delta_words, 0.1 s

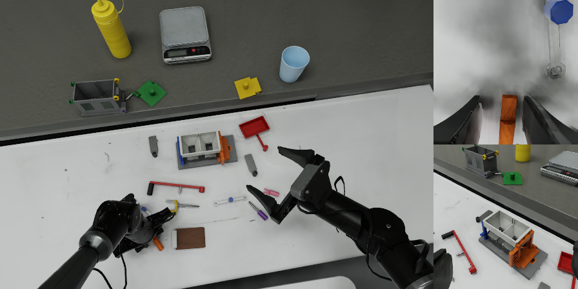R 107 562 175, -71 37 60, 65 1 76, 99. L -173 779 60, 8 99 -11, 77 1 64, 32. Camera 794, 0 92 38, 100 0 0

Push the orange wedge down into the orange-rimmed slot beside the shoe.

R right 0 open 1 L right 3 down 1 away 1 tipaway 1 cw 1 open 1
